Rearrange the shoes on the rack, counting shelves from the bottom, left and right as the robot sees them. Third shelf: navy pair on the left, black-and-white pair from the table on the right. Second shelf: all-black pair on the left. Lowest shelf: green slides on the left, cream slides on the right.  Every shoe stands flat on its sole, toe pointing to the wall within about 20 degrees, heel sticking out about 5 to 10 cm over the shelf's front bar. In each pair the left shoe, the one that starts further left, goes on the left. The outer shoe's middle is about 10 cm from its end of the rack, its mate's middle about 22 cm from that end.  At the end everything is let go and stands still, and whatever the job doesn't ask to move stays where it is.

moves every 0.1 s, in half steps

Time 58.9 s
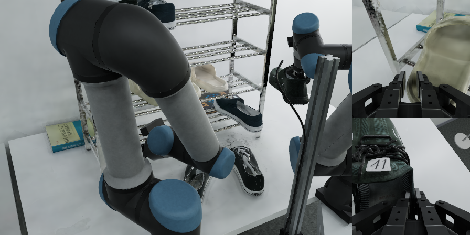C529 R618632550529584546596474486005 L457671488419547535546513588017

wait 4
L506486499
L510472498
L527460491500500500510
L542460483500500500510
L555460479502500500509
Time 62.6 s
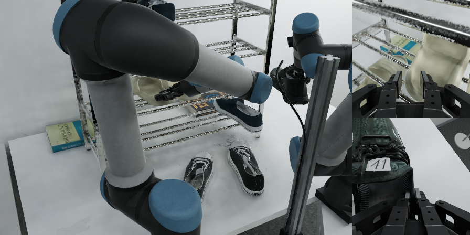C529 R618632550529584546596474486005 L486633522424550542549500587027

L487510505
L487510505
L489510504
L489510504
L490508502
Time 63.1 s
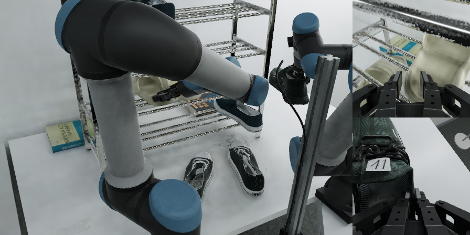C529 R618632550529584546596474486005 L484635523424550542549500587027

L490508502
L492508502
L492508502
L494506499
L496504499498500502473
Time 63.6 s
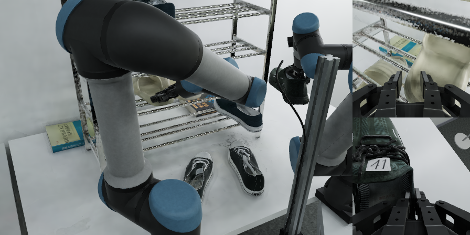C529 R618632550529584546596474486005 L483636524424550542549500587026

L498504498498500502473
L500504498500500500475
L500502500500500500489
L500500500500500500491
L500500500498500500491
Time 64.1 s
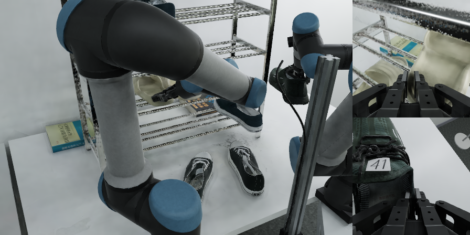C529 R618632550529584546596474486005 L482636524424550542549501587008

L500500500500500500491
hold
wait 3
L500490500
L500478500
L500480500
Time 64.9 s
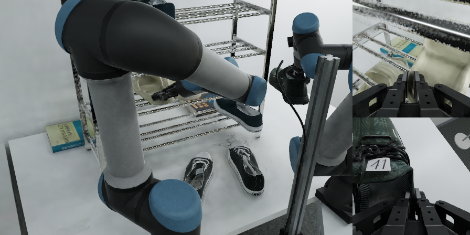C529 R618632550529584546596474486005 L482634523424550542549501587008

L500488500
hold
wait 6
L504490489498502498492
L512472457491506494492
L515450411483512489492
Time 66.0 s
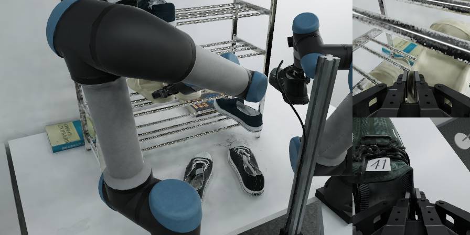C529 R618632550529584546596474486005 L483630519426553542550503586008

L509440374476516484492
L498446358474518485492
L486464370475516487492
L486482409482512493492
L489496457491506498492
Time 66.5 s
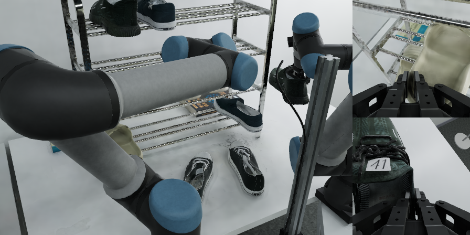C529 R618632550529584546596474486005 L482621494436566539560511579008

L498502488
L500504498
hold
hold
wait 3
L514494491497506495492
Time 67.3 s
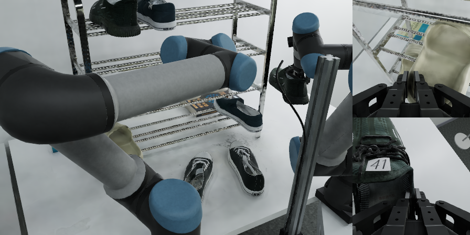C529 R618632550529584546596474486005 L482621492437566539561512578008

L548474464488522482492
L581452428479544468492
L593438397472558461492
L574444391472560463492
L544460417480544473492
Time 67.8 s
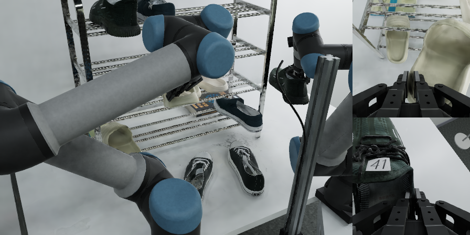C529 R618632550529584546596474486005 L498611474469585543586506551008

L518480460491522486492
L504492491497506496492
hold
hold
hold
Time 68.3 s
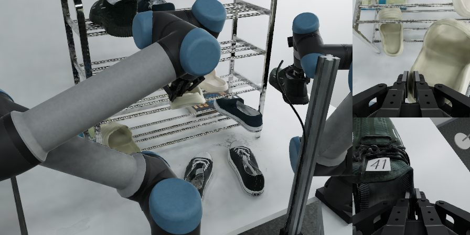C529 R618632550529584546596474486005 L499610471475587542589504545008

hold
hold
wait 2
L518538509499496504492
L545622521499490516492
L556702525499484527492
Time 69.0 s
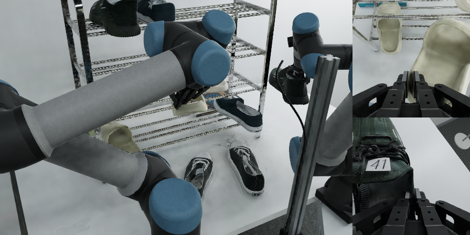C529 R618632550529584546596474486005 L502617473471587541588507547008

L536692517499486527492
L511608506499492515492
L500530500
hold
hold
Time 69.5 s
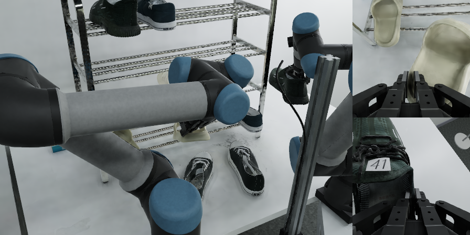C529 R618632550529584546596474486005 L507641475459583538583517553008

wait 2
L499506506502498502492
L499518523509492502492
L495534548516484507492
L487552568525476511492
L472568581530470516492
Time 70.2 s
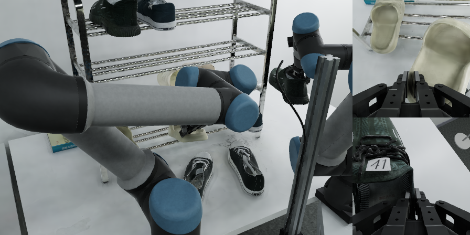C529 R618632550529584546596474486005 L506645482453578542578515561008

L454578585532468518492
L435584581533466520492
L420582567533468520492
L410576551532472518492
L413564536528478517492
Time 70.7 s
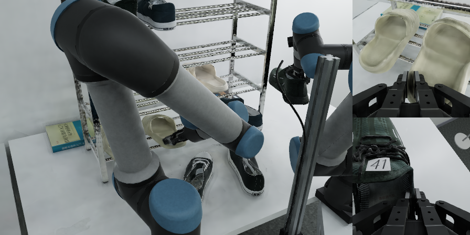C529 R618632550529584546596474486005 L490664500431557546558504582008

L429548521521484512492
L453530510512490510492
L476514503505496503492
L492504500
hold
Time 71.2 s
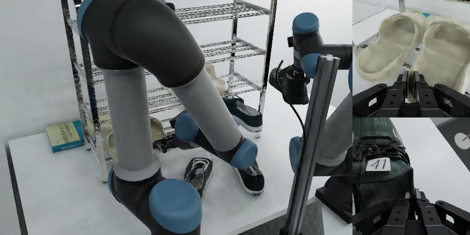C529 R618632550529584546596474486005 L483669502426550546553500585008

hold
hold
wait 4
L500510502504502497492
L500520502507506493492
L498518502505506495514
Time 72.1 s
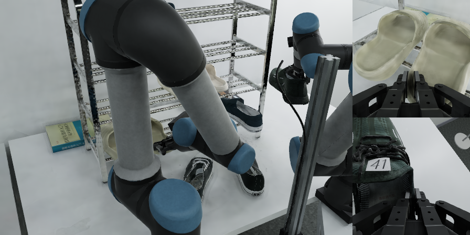C529 R618632550529584546596474486005 L482671502428551548554497584008

L500508500502504498509
L500500502500500500509
hold
hold
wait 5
L504486497
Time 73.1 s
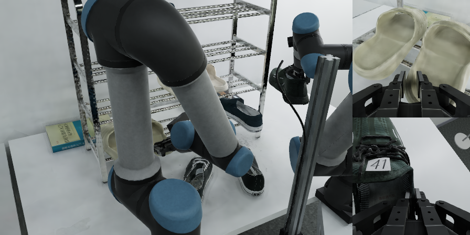C529 R618632550529584546596474486005 L482672502429551549555497584017

L507472494
L525460485500500500511
L538458476500500500511
L549456470502500500509
L547456468
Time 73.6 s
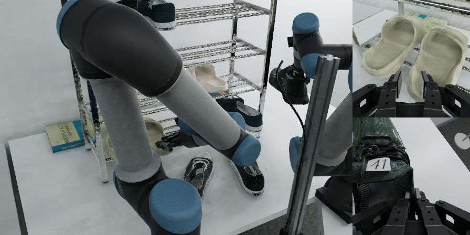C529 R618632550529584546596474486005 L489663497429550549555497584028

L531472480
L514488491
hold
hold
L505494503499500496500
L521476514496500491500
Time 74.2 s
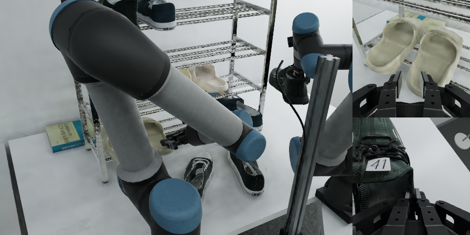C529 R618632550529584546596474486005 L492660496429551549555497583027

L544448528492500483500
L564414542491502473500
L574378552491506465500
L575340558492510459500
L569300559495516454500
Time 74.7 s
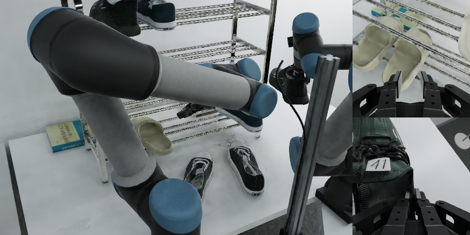C529 R618632550529584546596474486005 L507636506446570547557489581027

L556266554501522453500
L535236542507530454500
L513218524514534458500
L489210504521536463500
L472220483526534468500
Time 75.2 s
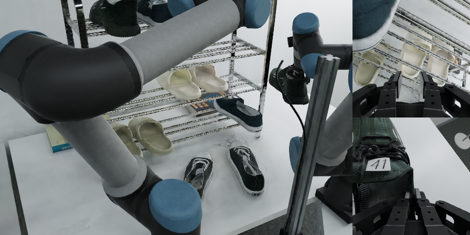C529 R618632550529584546596474486005 L512576513484577562567463564027

L458244466530532476500
L456282454529528482500
L458334455524520489500
L471396467515512493500
L484454483507504496500
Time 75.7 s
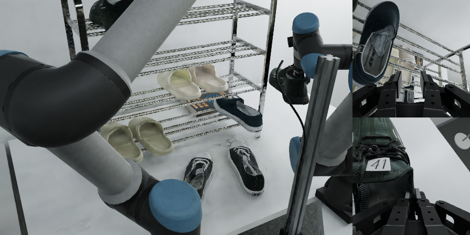C529 R618632550529584546596474486005 L505536505504566575571445544027

L494488493
hold
hold
hold
L490502500497502505500
L470508504491502514500
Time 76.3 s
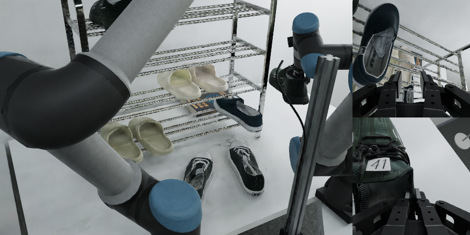C529 R618632550529584546596474486005 L503536505504566575572446544027

L438518506479504527500
L411526504469506537500
L391532498459508539500
L388534490456510535500
L393532485457510527500
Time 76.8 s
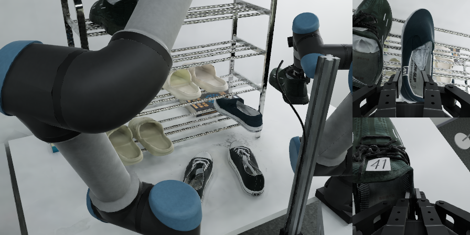C529 R618632550529584546596474486005 L482541504488582556585479549027

L412528481463510518500
L442518485475506509500
L474510493489502504500
L494504501
hold
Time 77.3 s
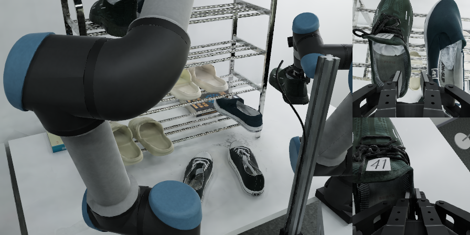C529 R618632550529584546596474486005 L473544501484588544587492548027

hold
hold
L497512505498500500505
L494524509500500500505
L492532512
L492530512
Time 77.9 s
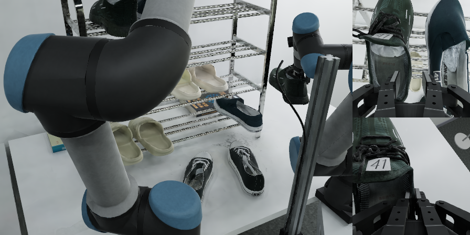C529 R618632550529584546596474486005 L472548503484588544587492548032

L492526510
L493522507
L495522507
L495520507
L495518507
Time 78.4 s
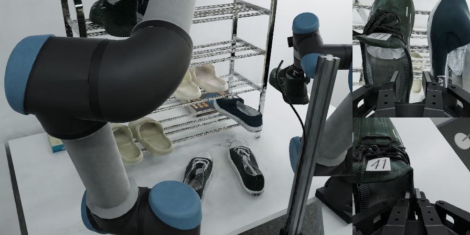C529 R618632550529584546596474486005 L470553505484588544587492548032

L497516507
L497514507
L497514507
L497512505
L499514504
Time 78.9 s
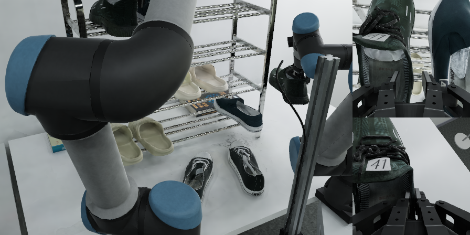C529 R618632550529584546596474486005 L470556506484588544587492548032

L499512504
L499510504
L499508504
L499510504
L499510504
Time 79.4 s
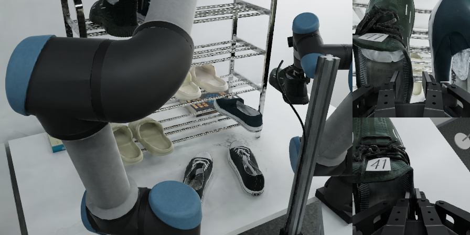C529 R618632550529584546596474486005 L470557507484588544587492548032

L498510502
L498508502
L498508502
L498506502
L498506502498500500468
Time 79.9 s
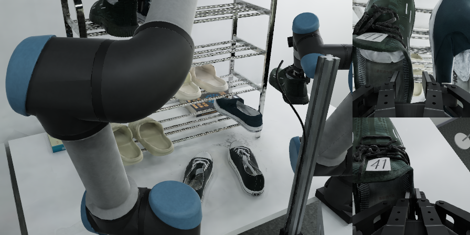C529 R618632550529584546596474486005 L469558508484588544587492548031

L498504502498500500468
L500504502500500500470
L500502500500500500485
L500502500500500500494
L500500500500500500494
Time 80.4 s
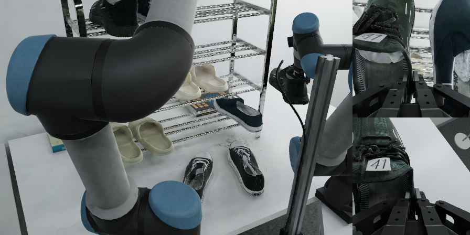C529 R618632550529584546596474486005 L469559508484588544587492548006

L500502500500500500494
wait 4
L500494500
L500488500
L500490500
L500496500
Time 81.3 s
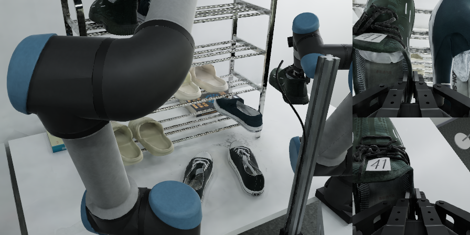C529 R618632550529584546596474486005 L469558508484588544587492548006

hold
hold
L516486476501504494494
L553458410504510479494
L592430322505518462494
L606422258505522454494
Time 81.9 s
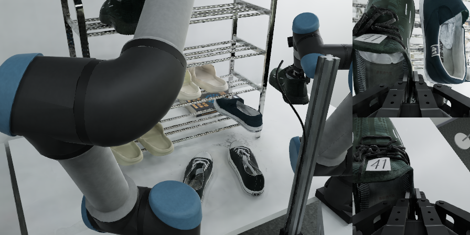C529 R618632550529584546596474486005 L480550488500589545588479542006

L585436256503524454494
L550462316501518467494
L520482410501508484494
L505492474
L500494498
